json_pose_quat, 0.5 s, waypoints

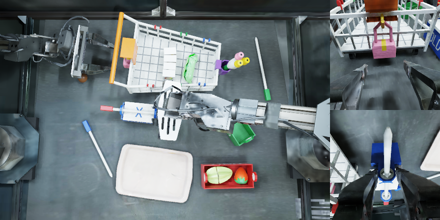R 96 19 80, 3 32 -95, -99 11 0, 25. L 269 153 53, -12 -97 -20, -99 12 0, 57. Camera 0 1 862, 14 -1 -99, 0 -100 1
{"right": {"position": [0.096, 0.019, 0.080], "rotation": [0.119, -0.659, 0.734, 0.108], "gripper": 0.025}, "left": {"position": [0.269, 0.153, 0.053], "rotation": [0.473, 0.515, -0.579, 0.419], "gripper": 0.057}}

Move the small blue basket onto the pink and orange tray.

{"right": {"position": [0.098, 0.023, 0.097], "rotation": [0.131, -0.658, 0.732, 0.116], "gripper": 0.011}, "left": {"rotation": [0.473, 0.515, -0.580, 0.419]}}
